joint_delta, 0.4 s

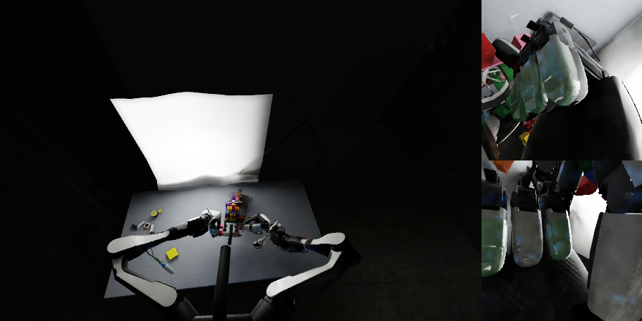R joints -52 -42 37 42 30 -4, 341 -83 165, 33 91 27, -76 9 64, 16, tips 44 91 63, 48 52 71, 19 76 -1, 32 72 -13, 47 73 -29. L joints 12 -58 38 40 49 -7, 316 69 129, -42 -44 -80, 91 -13 -40, 18, tips 15 -93 65, 20 -51 71, 9 -76 -4, 27 -74 -14, 44 -77 -30. Camera -43 -41 1200, 63 -2 -78, -2 -100 1

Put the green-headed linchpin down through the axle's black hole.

R466466465465654433484t500500500 L500500500500500500482t500500500
